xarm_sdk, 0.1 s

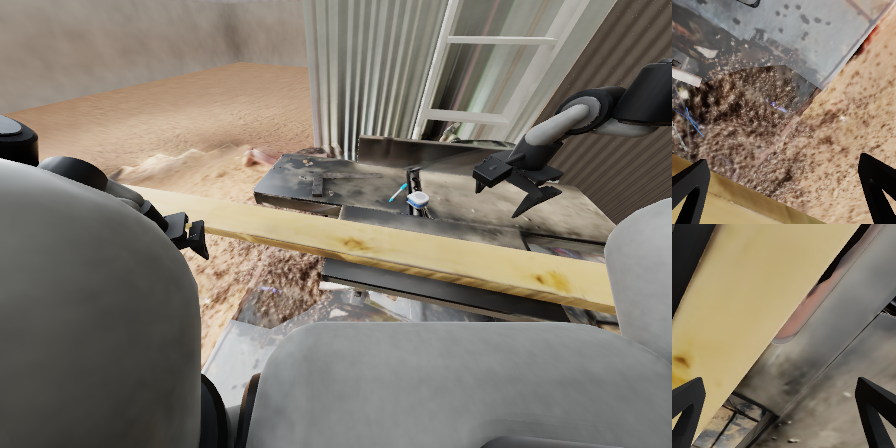R 410 -297 194, -1 0 -100, 93 37 -1, 89. L 280 369 144, -1 0 -100, -41 91 0, 89. Base. Camera 65 61 476, 69 0 -72, 0 -100 0
right.set_servo_cartesian([410.1, -297.3, 193.7, -179.7, 0.0, 111.7])
right.set_gripper_position(844)
left.set_servo_cartesian([280.0, 368.8, 143.9, 179.8, -0.3, -155.6])
left.set_gripper_position(842)
base.move(0.0, 0.0, 0.0)

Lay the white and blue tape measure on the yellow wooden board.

right.set_servo_cartesian([410.1, -297.3, 193.6, -179.7, -0.1, 111.8])
left.set_servo_cartesian([280.0, 368.9, 143.9, 179.7, -0.4, -155.7])
base.move(9.7, -1.3, 0.5)
